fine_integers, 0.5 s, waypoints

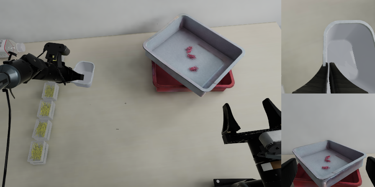R 189 -295 259, 100 3 3, 3 -100 0, 100. L 463 192 75, 43 -33 -84, -38 -91 16, 2. Camera -3 -4 721, 49 -6 -87, -11 -99 1
18869,-29503,25894,-21696,-244,-22401,9980,46259,19202,7500,27429,-4864,7322,196

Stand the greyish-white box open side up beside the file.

18869,-29506,25898,-21694,-253,-22422,9980,39709,22025,6992,25606,-8890,6394,0
